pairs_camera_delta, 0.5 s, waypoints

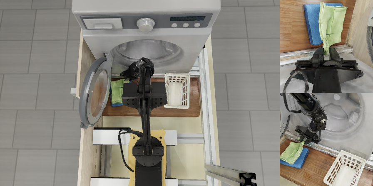R -47 -61 938, -46 23 86, -88 0 -47, 10. Camera 965, -4 -24 -97

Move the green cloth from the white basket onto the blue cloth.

position x=+6 y=+9 z=+6 rotation rx=-1.3 ry=+0.7 rz=+0.3 grip=+16
